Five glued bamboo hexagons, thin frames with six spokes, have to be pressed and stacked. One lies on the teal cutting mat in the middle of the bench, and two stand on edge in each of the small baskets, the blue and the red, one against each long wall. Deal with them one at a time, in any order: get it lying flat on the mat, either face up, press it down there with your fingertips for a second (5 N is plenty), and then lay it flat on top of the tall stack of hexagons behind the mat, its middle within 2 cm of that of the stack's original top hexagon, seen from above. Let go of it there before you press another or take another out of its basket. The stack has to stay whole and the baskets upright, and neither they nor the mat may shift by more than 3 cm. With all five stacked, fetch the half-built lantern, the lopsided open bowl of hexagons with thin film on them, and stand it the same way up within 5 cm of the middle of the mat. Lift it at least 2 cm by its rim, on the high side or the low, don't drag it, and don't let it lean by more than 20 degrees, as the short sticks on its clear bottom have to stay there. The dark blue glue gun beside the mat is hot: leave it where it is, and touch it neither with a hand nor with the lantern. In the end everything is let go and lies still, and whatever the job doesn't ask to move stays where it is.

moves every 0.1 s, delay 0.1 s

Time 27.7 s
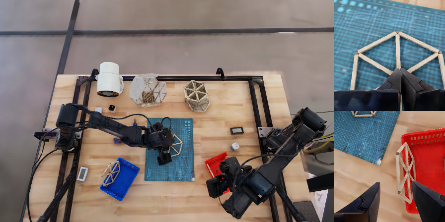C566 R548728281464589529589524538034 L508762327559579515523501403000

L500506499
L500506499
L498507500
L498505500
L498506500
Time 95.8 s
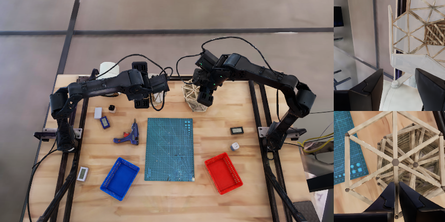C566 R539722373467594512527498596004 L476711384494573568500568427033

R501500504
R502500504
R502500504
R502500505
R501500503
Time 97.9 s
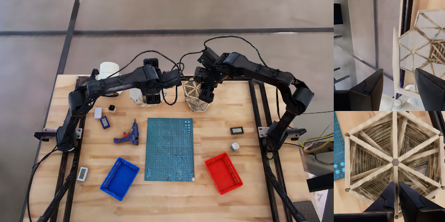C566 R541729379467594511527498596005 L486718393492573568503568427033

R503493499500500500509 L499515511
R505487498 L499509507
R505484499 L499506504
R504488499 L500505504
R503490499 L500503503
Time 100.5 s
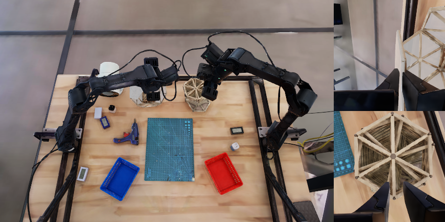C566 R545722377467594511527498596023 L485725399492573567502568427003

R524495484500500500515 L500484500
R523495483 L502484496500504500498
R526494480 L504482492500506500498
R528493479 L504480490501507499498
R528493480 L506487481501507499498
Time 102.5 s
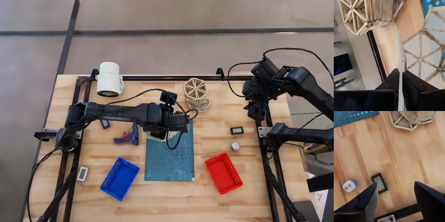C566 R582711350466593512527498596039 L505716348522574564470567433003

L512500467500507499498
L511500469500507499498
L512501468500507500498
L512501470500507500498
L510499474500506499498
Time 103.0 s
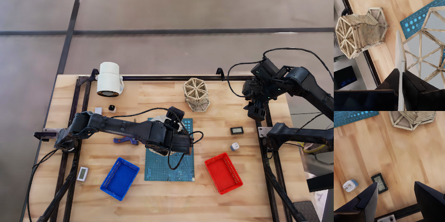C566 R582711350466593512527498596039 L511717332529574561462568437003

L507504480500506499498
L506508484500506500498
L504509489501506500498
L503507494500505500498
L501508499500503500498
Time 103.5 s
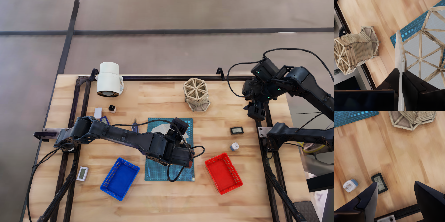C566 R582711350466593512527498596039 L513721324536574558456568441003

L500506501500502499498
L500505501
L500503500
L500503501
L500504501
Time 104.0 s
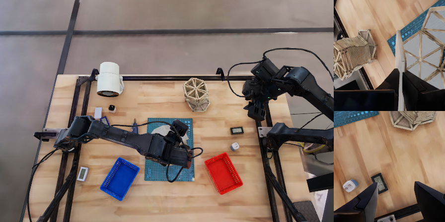C566 R582711350466593512527498596039 L513724324537574557455568442003

L500503500
L499503500
L500502500
hold
hold
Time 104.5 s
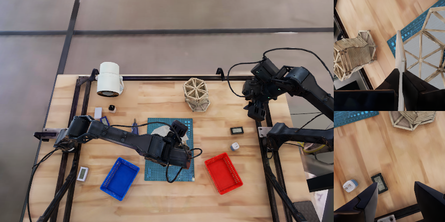C566 R582711350466593512527498596039 L513724324538573557455568442002

hold
L500500501500501500514
L500499501500501500512
L499499500500500501521
L500496499500500500513
L495487492500500499508
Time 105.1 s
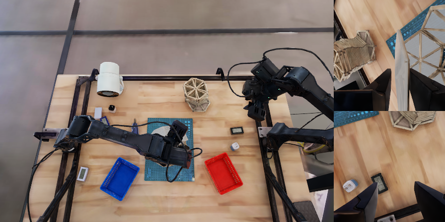C566 R582711350466593512527498596039 L513725324537574557454567442024

L490479486
L484468483500500499514
L480461485500500500514
L479459487500500499509
L478460489
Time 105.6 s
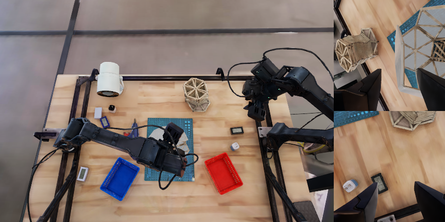C566 R582711350466593512527498596039 L506710317537574557454567442038

L487475494
L496490498
hold
hold
hold
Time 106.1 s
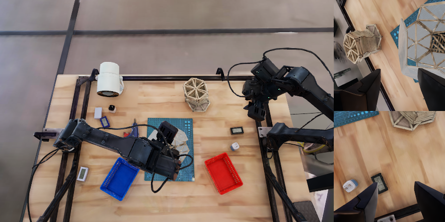C566 R582711350466593512527498596039 L503704315537574557455568442038

hold
hold
hold
hold
hold
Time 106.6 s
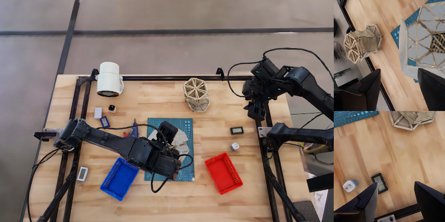C566 R582711350466593512527498596039 L503704315537573557455568442038

hold
hold
hold
hold
hold
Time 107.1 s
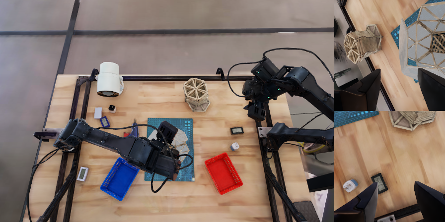C566 R582711350466593512527498596039 L503704315537573557455568442038

done
